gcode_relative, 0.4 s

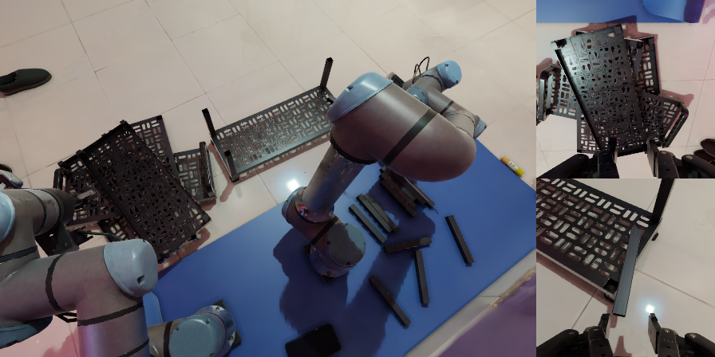R 359 -662 132, 41 18 -90, 44 -90 2, 45. L 377 290 421, 45 2 -89, 1 100 3, 36. Camera -2 24 1003, 34 -20 -92, -51 -86 0

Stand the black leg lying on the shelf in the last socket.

T1 G91 G1 X7.9 Y8.7 Z5.8 A0.8 B-1.2 C-3.4 S45.6
T2 G91 G1 X0.0 Y0.0 Z0.0 A0.0 B0.0 C0.0 S36.4
